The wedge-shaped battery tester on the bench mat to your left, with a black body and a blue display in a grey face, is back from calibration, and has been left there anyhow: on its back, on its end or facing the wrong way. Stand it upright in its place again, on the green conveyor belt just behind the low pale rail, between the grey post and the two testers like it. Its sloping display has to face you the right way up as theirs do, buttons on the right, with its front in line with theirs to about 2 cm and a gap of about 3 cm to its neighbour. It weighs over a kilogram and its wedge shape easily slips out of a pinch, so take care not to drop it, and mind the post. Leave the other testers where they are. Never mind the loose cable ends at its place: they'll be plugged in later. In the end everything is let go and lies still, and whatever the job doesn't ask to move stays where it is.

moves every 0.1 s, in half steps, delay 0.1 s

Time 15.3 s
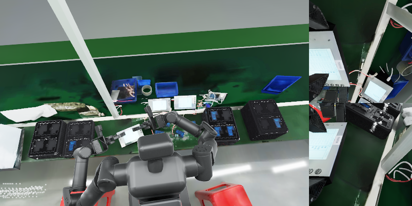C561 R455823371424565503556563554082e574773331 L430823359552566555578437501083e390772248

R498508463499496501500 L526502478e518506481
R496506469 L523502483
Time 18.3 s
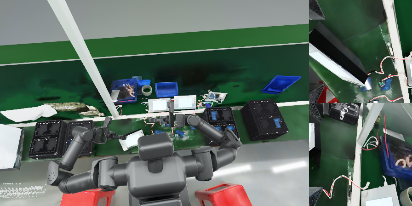C561 R489802380429564530571564530108e603764315 L434820355552583521582458462108e370752274

R519488506500508500500 L512502505495528517500
R512490505 L516494518498534517500
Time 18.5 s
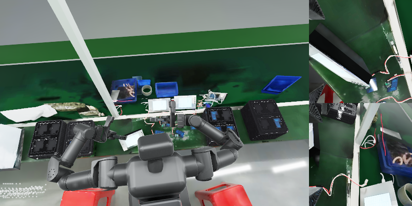C561 R491801380430564532572564528108e604763314 L434821354549586516581462456108e370751279

R504498498 L518492519499534518500e514498586
L518494516499534518500e514486583
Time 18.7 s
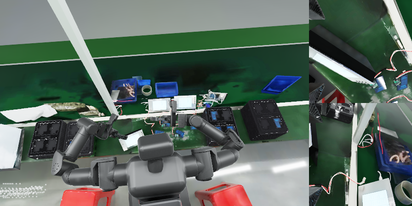C561 R492800381431564533572564527108e605762313 L435821355545589509578466447108e372753288

L515496513497534519500
L518496513497534519500
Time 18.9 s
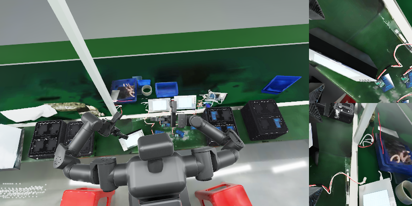C561 R492800381431564533572564527108e605762313 L437821356540592503573470438108e374751296

L513496515498534520500
L510496512498534520500
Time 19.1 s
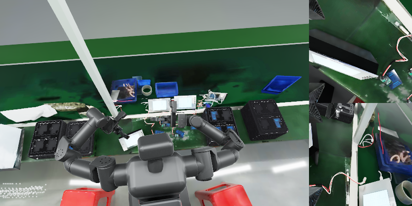C561 R492800381431564533572564527108e605762313 L439821357534594497567474430108e375748304

L510498512498534520500
L509498511497530519500
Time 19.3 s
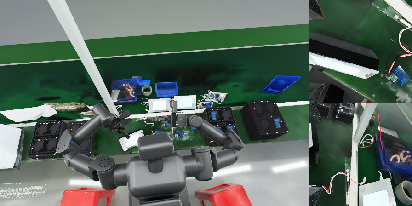C561 R492800381431564533572564527108e605762313 L440821358527596492560477423108e377743311

L510498509498526517500
L505498510498522514500
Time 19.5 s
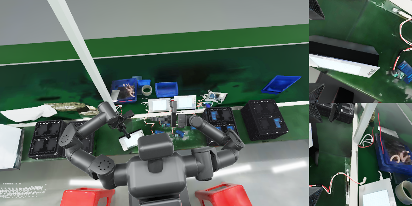C561 R492800381431564533572564527108e605762313 L441821358520597488553479418108e380739318

L507498507498522514500
L506498508498522514500
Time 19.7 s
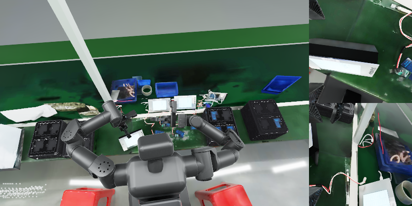C561 R492800381431564533572564527108e605762313 L442821359515598486547481414108e383736322

L506498505499516510500e520454532
L500498506500510506500e512456522
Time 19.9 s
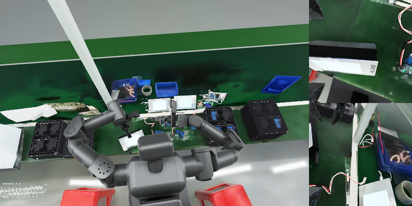C561 R492800381431564533572564527108e605762313 L443821359510598484542482411108e385733326

L496498507500508506500
L499498504500506503500
